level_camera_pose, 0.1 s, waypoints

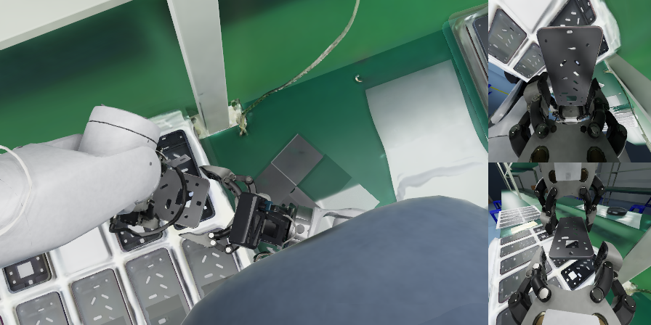R -77 899 109, -96 0 27, 27 0 96, 95. L -136 893 125, 0 100 1, 27 -1 96, 72. Camera 1068, 0 98 18, 100 0 0
R481725277404500527527500596095 L466723281500600501527499596072

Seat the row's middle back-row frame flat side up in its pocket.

R491725275404500527527498596096 L466723281499600500528500596031
